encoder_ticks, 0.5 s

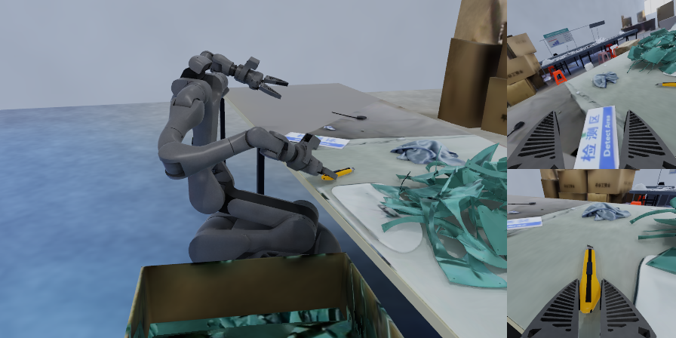R joints -90 -66 12 -124 56 -45 33, 273 -161 20, 53 67 -52, 78 -62 0, 38. L joints 134 22 -145 -167 -127 71 -9, 14 330 245, 94 -1 -34, -11 -95 -29, 119. Base. Camera 321 -1764 619, -20 92 -34, 98 21 0
1030,1294,2179,637,2683,1533,2420,38,3574,2297,401,146,598,2857,1946,119,0,0,2048

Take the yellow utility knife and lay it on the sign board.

1117,1262,2215,623,2786,1428,2411,0,3574,2297,401,146,598,2857,1946,119,0,0,2048
